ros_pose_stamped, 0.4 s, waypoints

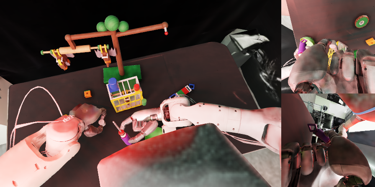R 277 60 148, -63 76 -15, -71 -49 50, 23, tips -43 -82 196, -40 -112 197, -23 -78 100, -3 -80 92, 15 -86 82. L 368 146 118, -11 -9 -99, 96 -28 -8, 19, tips -41 87 192, -41 116 194, -19 78 98, 0 79 93, 19 85 82. Camera 190 34 806, 35 -10 -93, -27 -96 0
right_pose: {position: {x: 0.2767, y: 0.0603, z: 0.1484}, orientation: {x: -0.576, y: 0.490, z: 0.643, w: 0.116}}
right_gripper: {position: 0.0226}
right_thumb: {thumb_x: -0.0426, thumb_y: -0.0816, thumb_z: 0.1959}
right_index: {index_x: -0.0396, index_y: -0.1117, index_z: 0.1966}
right_middle: {middle_x: -0.0228, middle_y: -0.0782, middle_z: 0.1002}
right_ring: {ring_x: -0.0028, ring_y: -0.0800, ring_z: 0.0922}
right_little: {little_x: 0.0151, little_y: -0.0861, little_z: 0.0816}
left_pose: {position: {x: 0.3680, y: 0.1465, z: 0.1182}, orientation: {x: 0.798, y: 0.598, z: -0.070, w: 0.002}}
left_gripper: {position: 0.0190}
left_thumb: {thumb_x: -0.0406, thumb_y: 0.0868, thumb_z: 0.1920}
left_index: {index_x: -0.0407, index_y: 0.1156, index_z: 0.1945}
left_middle: {middle_x: -0.0190, middle_y: 0.0783, middle_z: 0.0983}
left_ring: {ring_x: 0.0005, ring_y: 0.0793, ring_z: 0.0925}
left_little: {little_x: 0.0190, little_y: 0.0853, little_z: 0.0817}

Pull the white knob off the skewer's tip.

right_pose: {position: {x: 0.2768, y: 0.0603, z: 0.1485}, orientation: {x: -0.576, y: 0.490, z: 0.644, w: 0.116}}
right_gripper: {position: 0.0000}
right_thumb: {thumb_x: -0.0427, thumb_y: -0.0812, thumb_z: 0.1961}
right_index: {index_x: -0.0395, index_y: -0.1114, index_z: 0.1965}
left_pose: {position: {x: 0.3679, y: 0.1598, z: 0.0367}, orientation: {x: 0.802, y: 0.597, z: -0.008, w: 0.008}}
left_gripper: {position: 0.0000}
left_thumb: {thumb_x: -0.0410, thumb_y: 0.0861, thumb_z: 0.1923}
left_index: {index_x: -0.0405, index_y: 0.1150, index_z: 0.1943}
